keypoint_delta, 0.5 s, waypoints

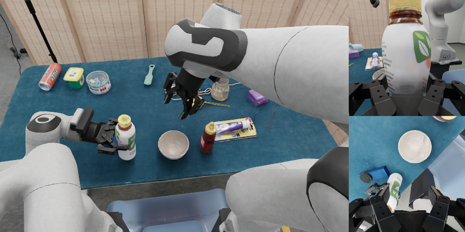R 4 598 499, -37 92 -15, 63 13 -76, 66. L -158 732 468, 98 10 -16, -16 -2 -99, 56. Camera 871, 0 79 62, 100 0 0

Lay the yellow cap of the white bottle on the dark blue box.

R410495486531519507556510517 L516534507509481543496479465
